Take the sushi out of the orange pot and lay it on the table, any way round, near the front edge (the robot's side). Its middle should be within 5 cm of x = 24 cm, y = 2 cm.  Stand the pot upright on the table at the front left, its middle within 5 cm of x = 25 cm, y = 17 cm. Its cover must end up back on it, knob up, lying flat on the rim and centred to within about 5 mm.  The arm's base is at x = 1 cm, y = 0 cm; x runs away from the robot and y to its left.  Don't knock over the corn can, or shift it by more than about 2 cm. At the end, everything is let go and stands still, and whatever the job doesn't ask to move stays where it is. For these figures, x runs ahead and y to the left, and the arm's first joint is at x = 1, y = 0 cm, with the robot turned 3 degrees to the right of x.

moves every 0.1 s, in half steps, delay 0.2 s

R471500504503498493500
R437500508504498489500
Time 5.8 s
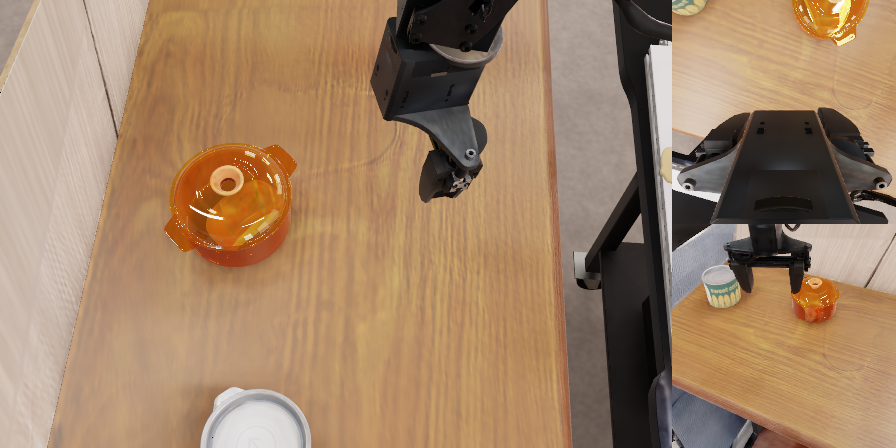C563 R514609317486599498526502403051

R428504508505498487500
R432512514504496484495
R429512522500494483495
R455512517500498489500
R452522513500498496495
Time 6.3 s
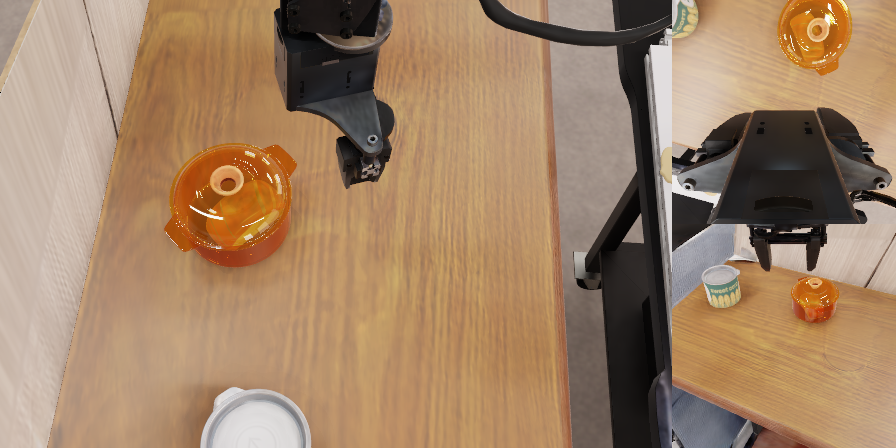C563 R498608319497600500531501405047

R440522517501496498495
R440522517501496498500
R460538514500496496500
R472546513500496496500
R479544511500498496500
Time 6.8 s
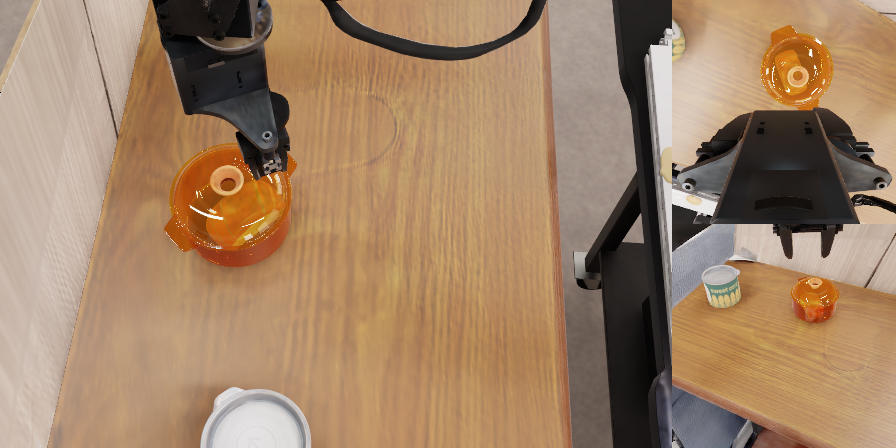C563 R487613321500600500536500407042

R483534511
R486526508498500499500
R489524506
R491522507
R491522507500500504500
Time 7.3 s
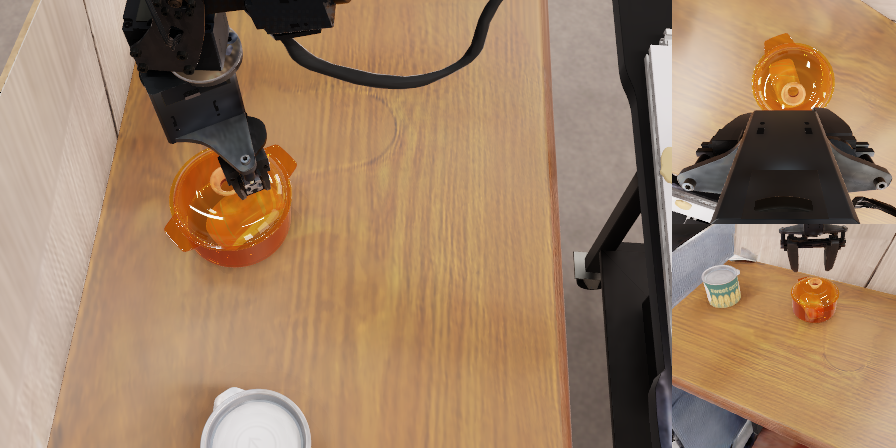C563 R486619322504600500538499407042

R492522505
R492520505
R496524505
R496520505
R498514506
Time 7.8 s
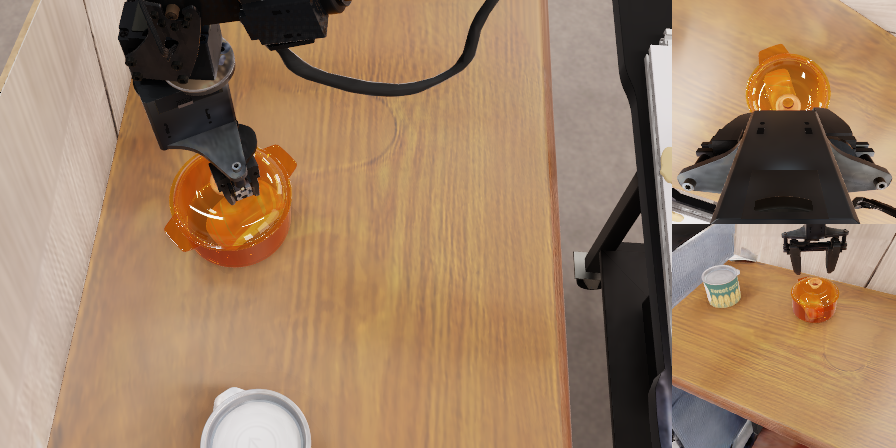C563 R484621322501600500539500408042

R496510505
R496508505
R496508505
R495508507
R496506505
R499504504
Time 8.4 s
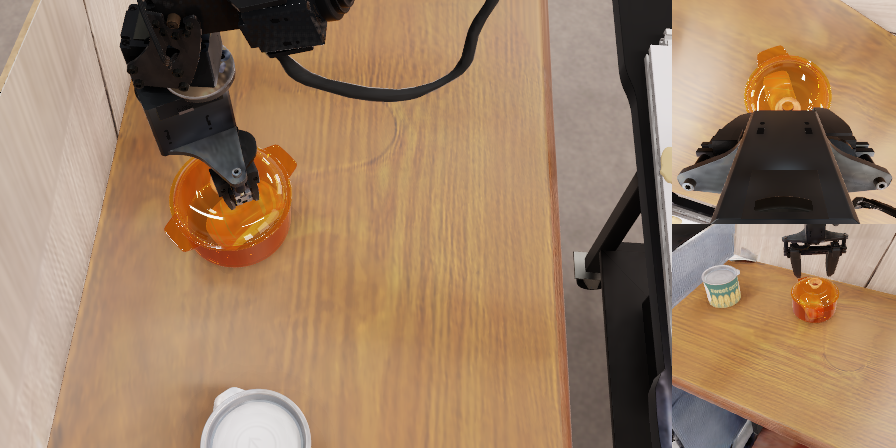C563 R484622322501600500538500408042

hold
hold
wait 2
R503514497
R506528500499500497500
R508532501
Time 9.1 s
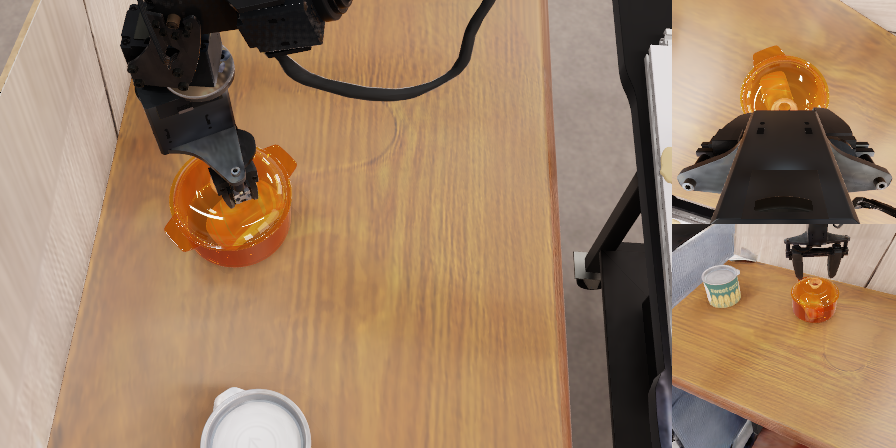C563 R483623323499600500538501407042

R503532499
R498520499500500500500
R498510499499500502500
R500502500499500502494
R500502500500500500494
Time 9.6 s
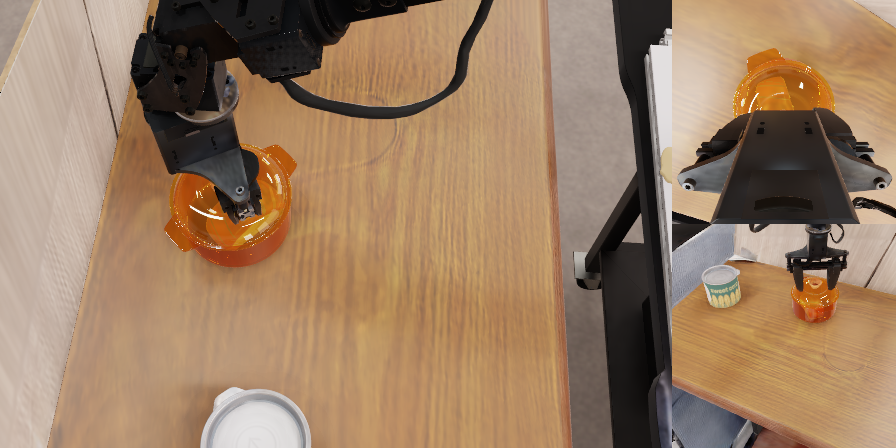C563 R483629323500600500538500408042

R503502499500500500488
R503502499500500500488
R503502499501500498488
R503502499501500498488
R503502499500500500488
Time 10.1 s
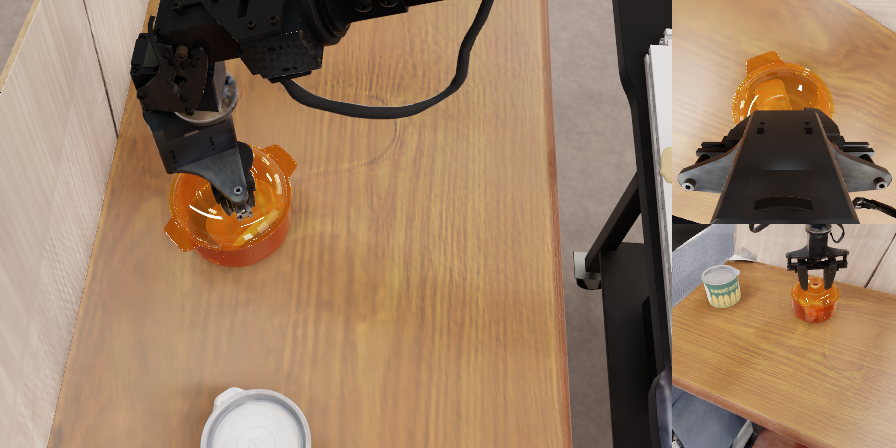C563 R483629323499600500538501408025

R503502499500500500488
R503500499501500498494
R500500500500500500494
R496480500499500504494
R491460501500500506504
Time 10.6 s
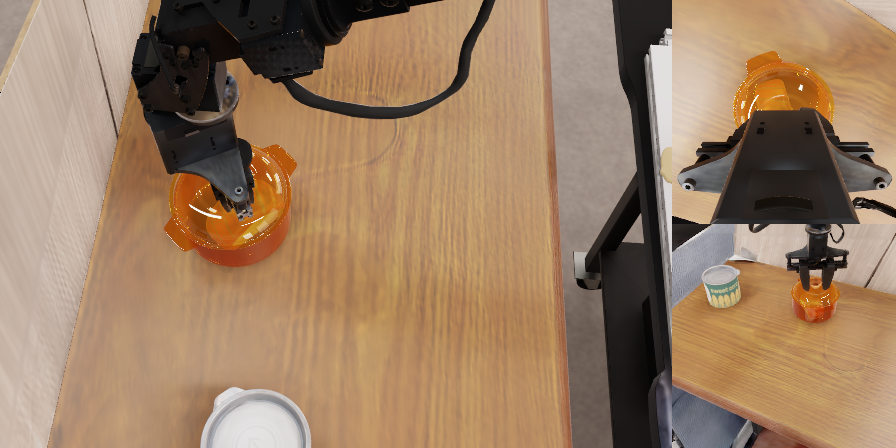C563 R483629323499600500538501408022

R495444502500500504500
R501436503501500498500
R497450503
R493472502502500507500
R496484500
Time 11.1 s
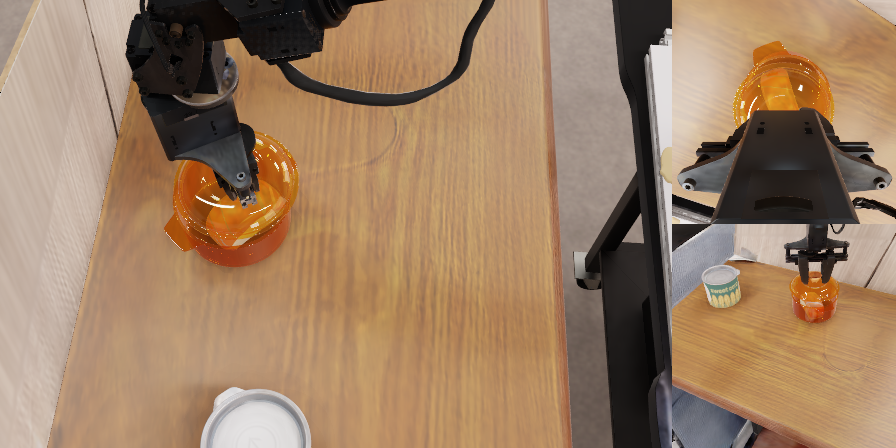C563 R484623323502600500538500408022

R496486500
R496486500
R496486500
R497490501
R497494501
hold
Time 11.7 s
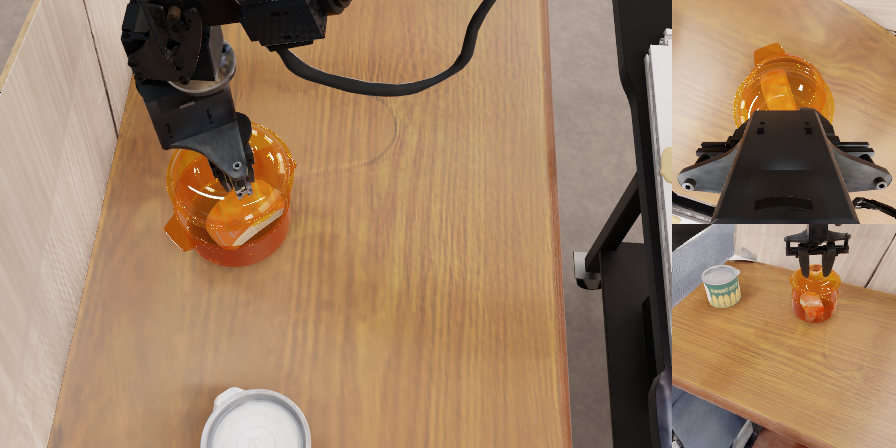C563 R484622323500600500538500408022

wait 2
R519500478499496497500
R541504456500492496500
R544502453500492496500
R544504442499488497500
R546504438500488500500
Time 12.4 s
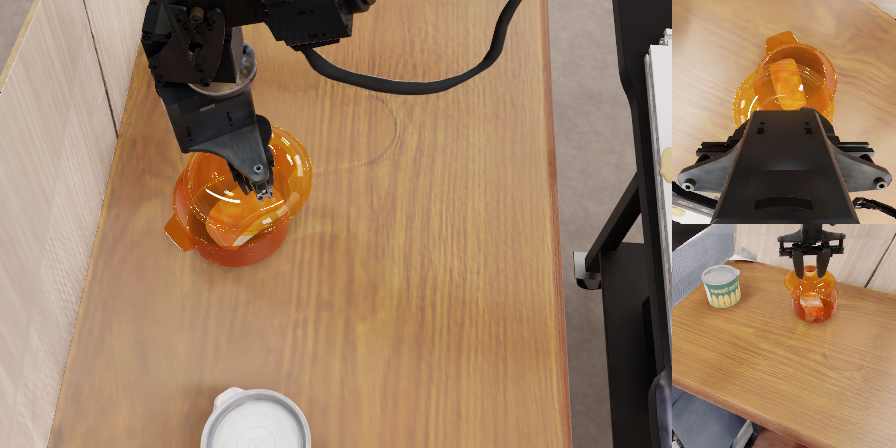C563 R489621319502600500542499409022

R547502441500490500500
R543514444500490500500
R546530447501488498500
R545536451502490494500
R532542467502490494500
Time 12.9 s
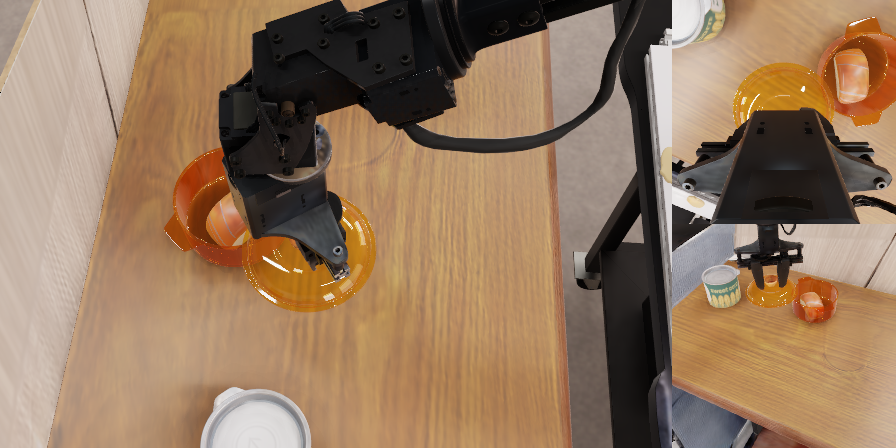C563 R500624306502600499549498413022

R519544479501490498500
R515544489501494496500
R512540492502496494500
R512532492502496494500
R508530495501496496500
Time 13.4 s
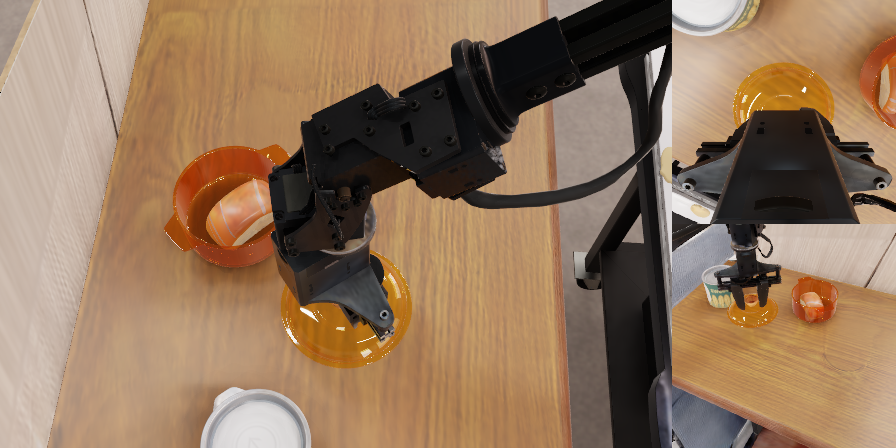C563 R503631301503600499552498415022

R506528496
R506528496503498499500
R505528498502498501500
R505526498
R508520497
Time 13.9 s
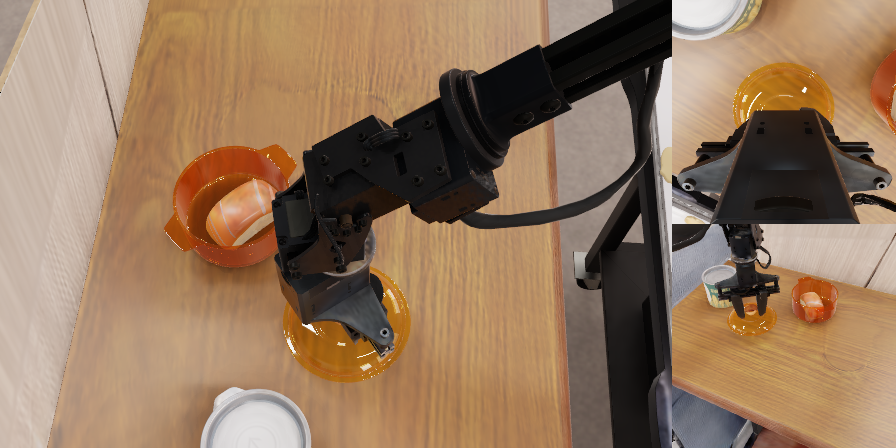C563 R503635301501600499553499415022

R503514497501496498500
R499514497499496502500
R501512496
R505512498
R507512498501498496516
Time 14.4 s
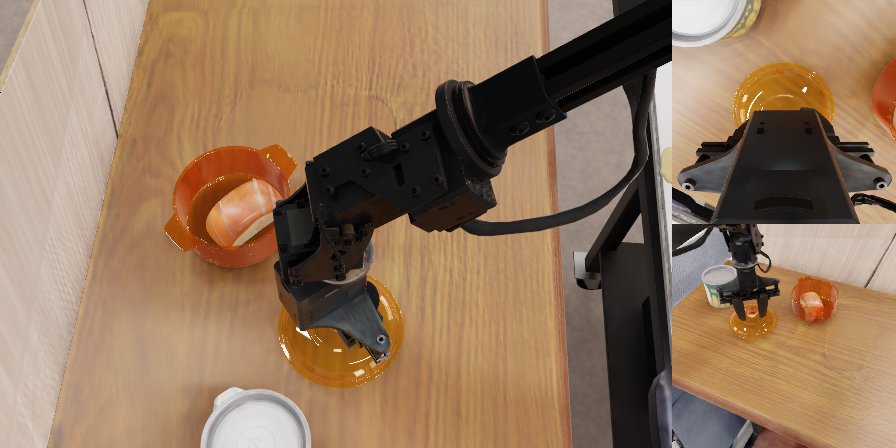C563 R502637301499600499554500416022

R507510498501498496516
R507510498501498498511
R507512498
R505508498
R503504499
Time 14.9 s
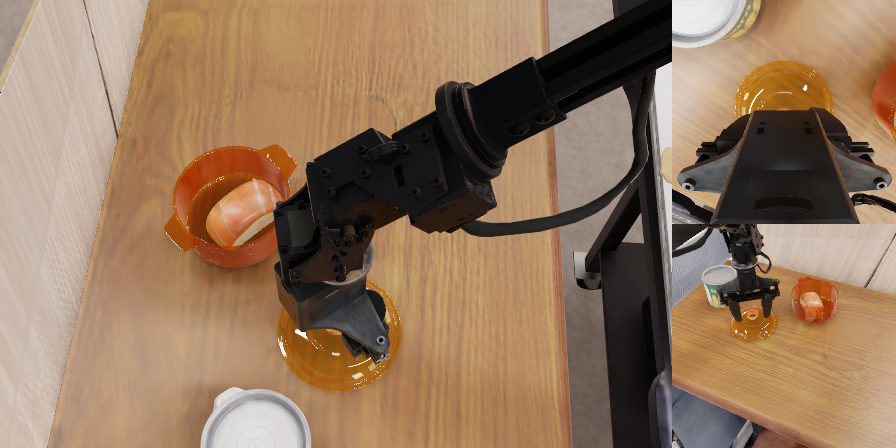C563 R503637301499600499554500416037

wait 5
R485468505500502506500
R473436509499502513500
R462440530501498509500
R454448553501494503500
R467470547
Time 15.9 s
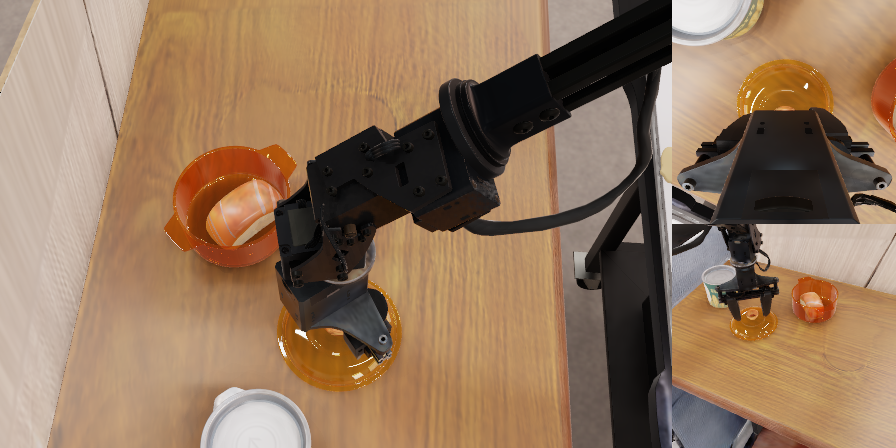C563 R500632301497600499557501418037

R464484553500500500500
R462496558498496495500
R469496546
R473498547499502497500
R473498543499498497500
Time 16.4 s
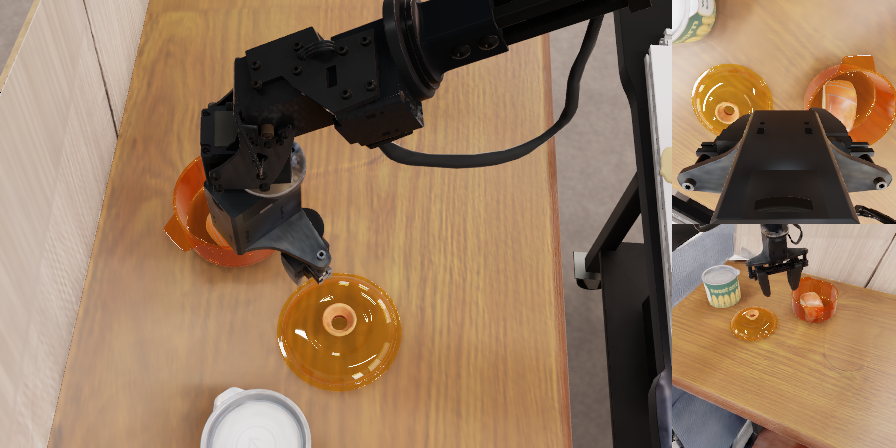C563 R490628314497600501562502422037

R474500539499500497500
R487500529
R489502522498502499500
R488502521498500499500
R489502522
